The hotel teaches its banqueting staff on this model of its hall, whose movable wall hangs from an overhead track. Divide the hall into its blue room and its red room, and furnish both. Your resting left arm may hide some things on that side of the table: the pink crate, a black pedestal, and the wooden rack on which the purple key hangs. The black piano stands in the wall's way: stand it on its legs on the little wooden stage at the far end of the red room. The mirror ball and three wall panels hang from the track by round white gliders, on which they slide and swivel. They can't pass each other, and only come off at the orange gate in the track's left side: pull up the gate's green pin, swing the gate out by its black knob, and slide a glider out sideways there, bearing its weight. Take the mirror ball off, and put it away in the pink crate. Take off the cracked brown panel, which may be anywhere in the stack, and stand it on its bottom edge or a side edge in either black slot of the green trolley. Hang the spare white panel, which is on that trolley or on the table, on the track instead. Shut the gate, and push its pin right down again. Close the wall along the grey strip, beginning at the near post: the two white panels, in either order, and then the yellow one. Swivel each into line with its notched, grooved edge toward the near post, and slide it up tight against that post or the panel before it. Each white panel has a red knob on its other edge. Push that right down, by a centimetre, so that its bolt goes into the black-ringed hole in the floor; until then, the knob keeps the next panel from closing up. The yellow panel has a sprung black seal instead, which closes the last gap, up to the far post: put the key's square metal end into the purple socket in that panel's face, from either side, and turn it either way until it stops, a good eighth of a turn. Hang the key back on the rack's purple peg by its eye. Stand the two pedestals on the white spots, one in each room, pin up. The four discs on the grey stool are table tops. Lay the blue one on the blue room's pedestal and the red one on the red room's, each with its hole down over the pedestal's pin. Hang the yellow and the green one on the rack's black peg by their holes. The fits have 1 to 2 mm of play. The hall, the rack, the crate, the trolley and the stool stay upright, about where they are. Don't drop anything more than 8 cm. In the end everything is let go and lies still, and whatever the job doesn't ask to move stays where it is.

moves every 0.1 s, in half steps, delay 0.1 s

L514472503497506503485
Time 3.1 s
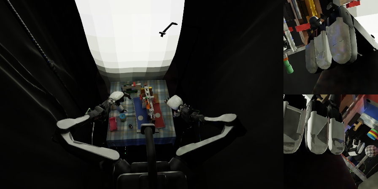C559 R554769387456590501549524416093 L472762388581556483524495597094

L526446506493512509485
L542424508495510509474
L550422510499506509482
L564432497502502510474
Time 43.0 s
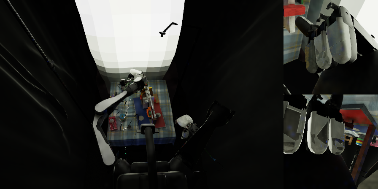C559 R570779348456588482521491403087 L485754428506600492488509599036

L483494516498492505505
L482494514498490505500
L482496510499490503500
L484498502500492500500
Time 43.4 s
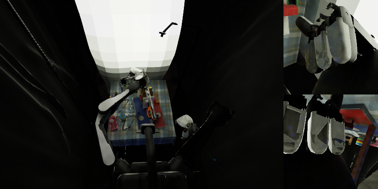C559 R570779348456588482521491403087 L484753431501600491486509599037

L482500499500492500500
L478500498500492500500
L478500498497492499500
L478500498498492501500
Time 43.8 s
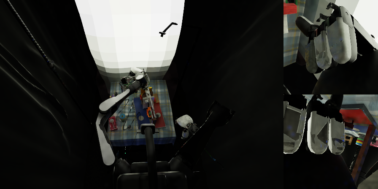C559 R570779348456588482521491403087 L485753431502600491486509599037

L483500501500494500500
L489500500
L494500500
hold
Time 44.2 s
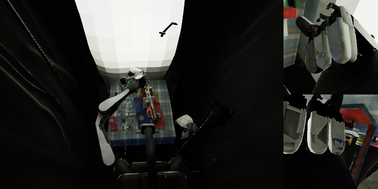C559 R570779348456588482521491403087 L483753431502600491484509598038

hold
hold
R475504517502506506496
R450508532505512511500
R447508529504512514500
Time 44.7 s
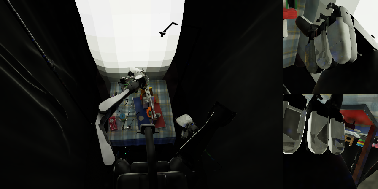C559 R568780350455588485519493402087 L483753431502600491483509598038

R445508525501510513489
R447508529502510510489
R443506530504510514492
R452506525503510512500
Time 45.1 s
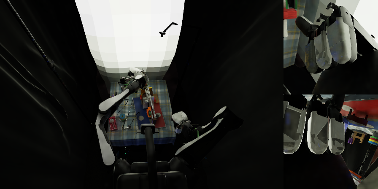C559 R559780357448585492512498401078 L483753431502600491483509598038

R467508514499506509500
R472504512500504506493
R479504513500504504493
R479502513500504504495
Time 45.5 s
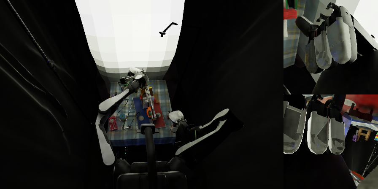C559 R552781360444583495508499400074 L483753431502600491483509598038

R482504510500504504500
R482504510
R484504509502502504500
R484502509502504504500
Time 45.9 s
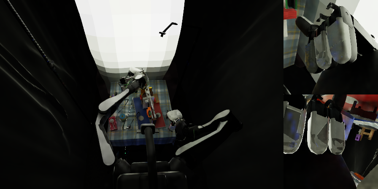C559 R549781362442581496506499400071 L483753431502600491483509598038

R487502505
R492500506
R494500502
hold
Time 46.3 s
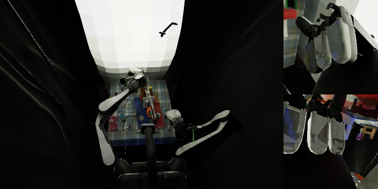C559 R547781363441581497505500400071 L483753431502600491483509598038

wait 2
R477498512499504509500
R454496526500506515500
R436492533501506519500
R433494532501508519500
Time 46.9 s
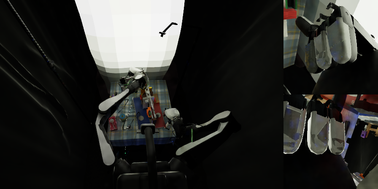C559 R543780366437577500501501400071 L483753431502600491483509598038

R438496528501506517500
R458498518498504512500
R465500515499504509495
R469502513499504509495
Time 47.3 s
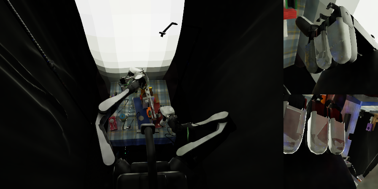C559 R533780371430571502497500400071 L483753431502600491483509598038

R469502513501502508500
R472502512500502506500
R479502511500502506500
R487502505
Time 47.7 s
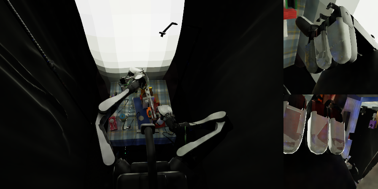C559 R527780373426567504495500400068 L483753431502600491483509598038

R493506503
R492510501
R492514501
R491516499
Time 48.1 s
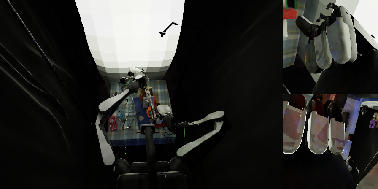C559 R526781374426567504495501400068 L483753431502600491483509598038

R496512500
R497508499500500500462
R500502500500500500462
R502502499500500500473
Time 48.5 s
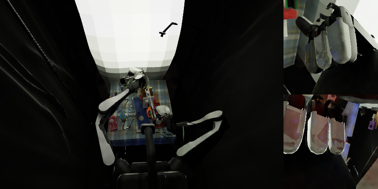C559 R525782374426567504495500400055 L483753431502600491483509598038

R502502499500500500479
R502502499500500500479
R502502499500502500479
hold
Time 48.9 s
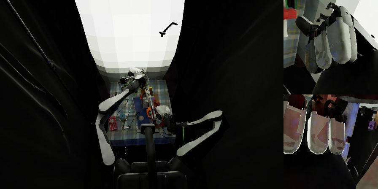C559 R525782374425566504495501400053 L483753431502600491483509598038

hold
hold
hold
R502478504
R503454507497498499490
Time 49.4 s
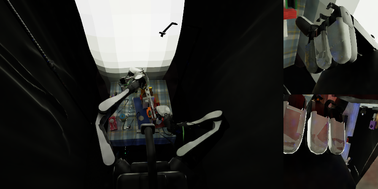C559 R525782374426567505494501400053 L483753431502600491483509598038

R514460538501498497490
R519476566505498496490
R525494576505498491490
R520494583503498497490
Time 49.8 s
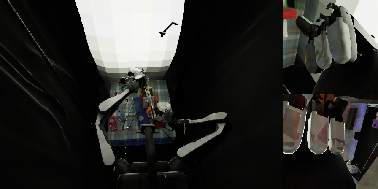C559 R527778380428569502497500400053 L483753431502600491483509598038

R511494584500496500490
R504496583
R502494584501496502490
R501496584
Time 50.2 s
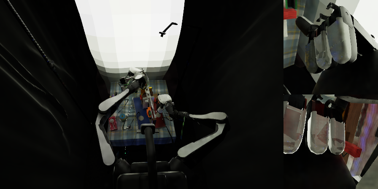C559 R530777395429570501499500400053 L483753431502600491483509598038

R500496582500496504490
R499496555
R491496547
R484494546502498504490
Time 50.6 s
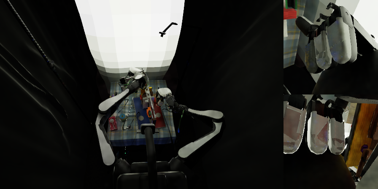C559 R531777408428569500500500400053 L483753431502600491483509598038

R472492542500496506490
R481494538
R488494529502498504490
R490502517
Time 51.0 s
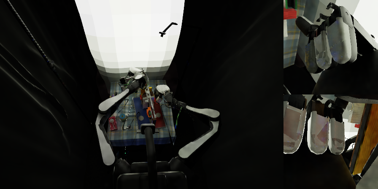C559 R527777415426567498502500400053 L483753431502600491483509598038

R494510511
R497514508
R497512503
R499512503
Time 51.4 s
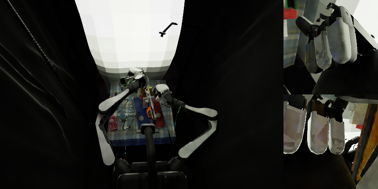C559 R526778417425566498503500400053 L483753431502600491483509598038

R499512503
R499514503
R499508503
hold
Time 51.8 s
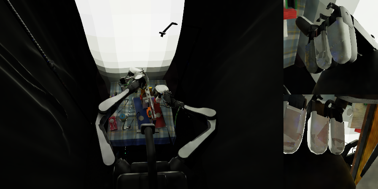C559 R526781417425566498503500400053 L483753431502600491483509598038

hold
hold
R500500500500500500524
R500500500500500500524
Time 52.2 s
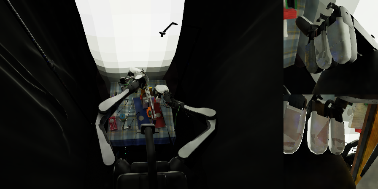C559 R526781417425566498503500400053 L483753431502600491483509598038

R500500500500500500518
R500498500500500500512
R500498500500500500508
R498498501500500500506
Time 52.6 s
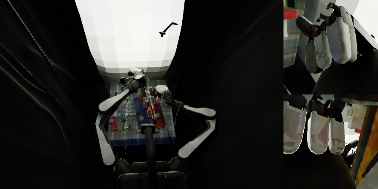C559 R526781417425566498503500400066 L483753431502600491483509598038

R500498500500500500505
R500498500500500500505
R500500500500500500505
R511476500501500502505
R521452498501500502505
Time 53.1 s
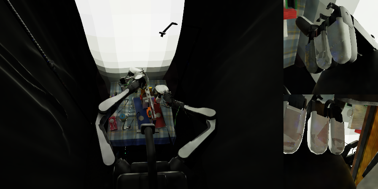C559 R526781417425567497503500400067 L483753431502600491483509598038

R533430495503504501500
R534422488504508500500
R525408468505510502500
R517396452505510502500
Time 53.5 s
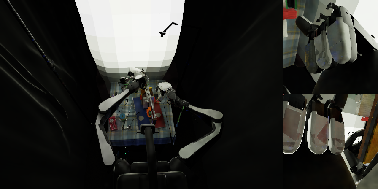C559 R532769416426568501500502400068 L483753431502600491483509598038

R498388442507510506500
R481390439508510510500
R460398436508510510500
R446406434508508508500
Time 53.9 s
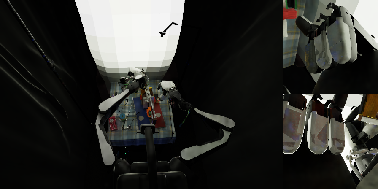C559 R531749406425566510493507400068 L483753431502600491483509598038

R441430438506508504500
R440450440503508501500
R444464443502508499500
R455474460
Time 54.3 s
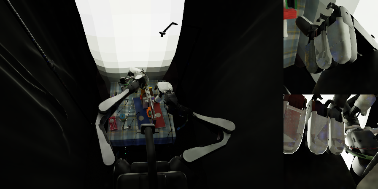C559 R522737396425564518485510402068 L483753431502600491483509598038

R456482458502500499496
R454486448501502497500
R449484439502502495500
R454488452
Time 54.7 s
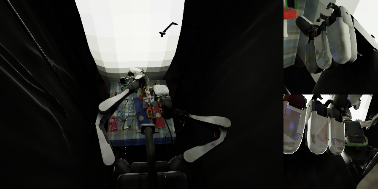C559 R515733388427565521481511402068 L483753431502600491483509598038

R456490451501492497500
R460492445502494495500
R454488437503492492500
R459490450502490495500
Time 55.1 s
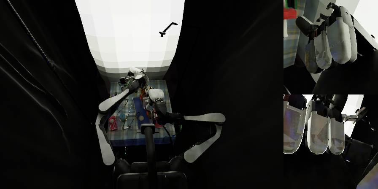C559 R508732379428567520484512402068 L483753431502600491483509598038

R459490450502486495500
R463492444502484490500
R457490433504482490500
R463492448502484495500
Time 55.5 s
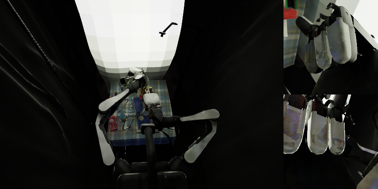C559 R500730367431571515494514401068 L483753431502600491483509598038

R466498449504480490500
R465500443506476484500
R464500446505478487500
R457516449504474483500
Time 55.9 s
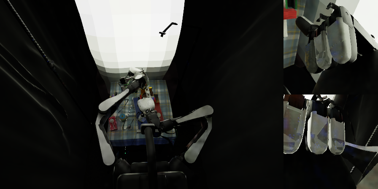C559 R495730359435575509506517402068 L483753431502600491483509598038

R457532453503474477500
R468528466502482484500
R472540479499488487500
R479558491498494484500
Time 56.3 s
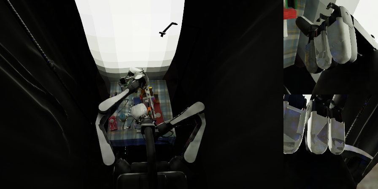C559 R488734351443582502522517404068 L483753431502600491483509598038

R478576490494494481500
R483550490495496487500
R488550496496498491500
R491560504495500489500
